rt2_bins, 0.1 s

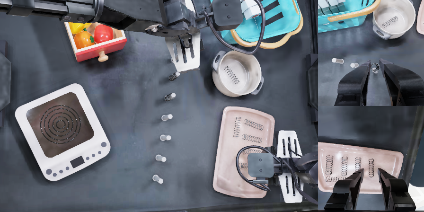R -199 -206 48, -7 9 -99, -100 5 8, 28. L 76 -16 125, 9 -61 -79, -99 -14 -1, 12. Camera -120 202 715, 10 -22 -97, -3 -97 22

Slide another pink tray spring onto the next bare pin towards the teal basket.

0 128 128 126 125 126 128 129 128 129 127 128 128 128 255
